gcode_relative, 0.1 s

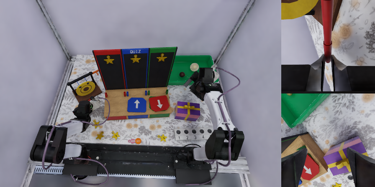R 368 -308 189, 61 -13 -78, -53 -80 -29, 85. L 283 391 44, 71 42 -57, -32 -53 -79, 13. Camera -148 -20 999, 51 1 -86, 4 -100 1

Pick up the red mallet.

T2 G91 G1 X1.1 Y-0.1 Z-0.5 A0.0 B0.1 C-0.1 S0.0
